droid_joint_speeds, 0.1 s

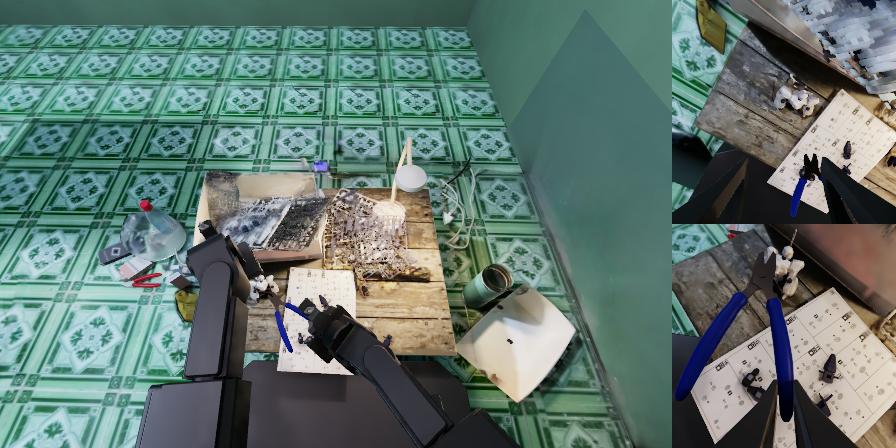R joints 7 -3 31 -68 17 15 19, 370 74 98, 44 52 -73, 79 -62 4, 12. L joints -1 4 4 90 -1 29 -79, 442 231 187, 15 6 -99, 54 -84 4, 56. Torso joints 160. Base. Camera 219 25 798, 50 0 -86, 0 -100 0

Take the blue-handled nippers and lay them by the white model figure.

[-0.11, 0.00, 0.27, 0.20, -0.22, -0.29, -0.02, 1.00, 0.00, 0.07, -0.06, -0.25, 0.06, 0.64, -0.15, 0.50, 0.000, 0.000, 0.000, 0.00]
